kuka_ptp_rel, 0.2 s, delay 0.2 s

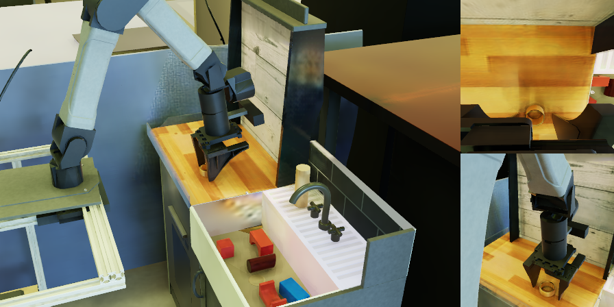R joints 8 112 62 -32 1 8, 308 44 105, 14 -1 -99, -1 -100 1, 72. Camera -40 -1031 761, 31 82 -48, 93 -36 0

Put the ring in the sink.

PTP_REL {A1 0.03, A2 -0.01, A3 -0.02, A4 0.01, A5 0.08, A6 0.06}
GRIP(27.6)
